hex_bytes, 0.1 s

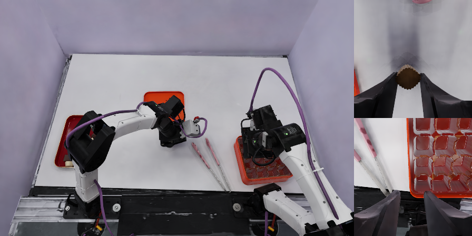R 255 805 339, -5 93 37, 100 3 7, 31. L -27 920 441, 37 93 3, 7 0 -100, 30. Camera 951, 0 86 52, 100 0 0

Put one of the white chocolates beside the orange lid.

800800800800800800A15800800800800800800C98
